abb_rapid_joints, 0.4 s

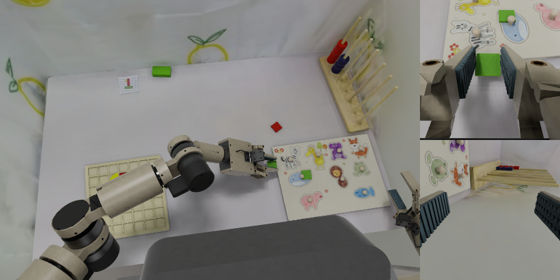R joints 58 -43 44 118 -97 -62 -153, 224 -450 129, 94 0 -35, 35 3 94, 76. L joints 15 119 -13 -43 -77 44 36, 327 -169 44, -5 -76 -65, -100 7 0, 24. Camera 133 30 904, 32 -4 -95, -13 -99 0
T_ROB_R: MoveAbsJ [58.1,-42.9,44.1,118.2,-97.5,-61.8,-153.4], vmax, fine, tool0;
T_ROB_R: g_MoveTo 75.6;
T_ROB_L: MoveAbsJ [14.9,118.5,-12.8,-43.4,-77.0,44.3,36.2], vmax, fine, tool0;
T_ROB_L: g_MoveTo 24.2;

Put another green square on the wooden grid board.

T_ROB_L: MoveAbsJ [19.6,109.2,-10.7,-62.1,-58.9,43.8,13.7], vmax, fine, tool0;
T_ROB_L: g_MoveTo 19.3;
